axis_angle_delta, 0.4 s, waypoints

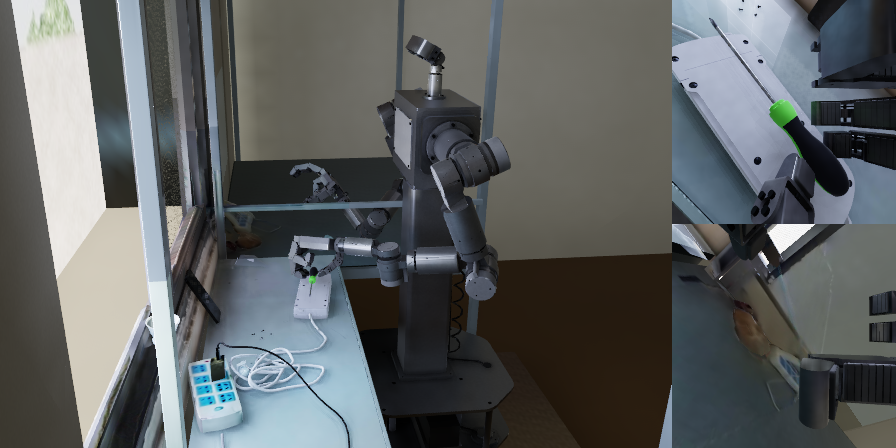R 360 -417 162, 93 3 -36, -15 94 -30, 124, tips -60 -28 152, -103 -169 146, -79 -190 142, -6 -90 64. L 366 76 57, 5 9 -99, 97 -24 3, 17, tips -56 94 117, -60 123 119, -29 127 116, -11 105 33. Camera 469 1838 865, -9 -93 -34, -99 10 0

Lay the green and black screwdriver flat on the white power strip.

right position: 0.0 0.0 0.0; rotation: -0.97 0.13 0.19 0.1
left position: 0.0 0.0 -0.5; rotation: -0.88 0.17 0.45 0.3; gripper: 1.5; thumb: 0.0 0.0 0.0; index: 0.0 0.0 0.0; middle: 0.0 -0.1 0.0; ring: 0.0 0.0 0.0
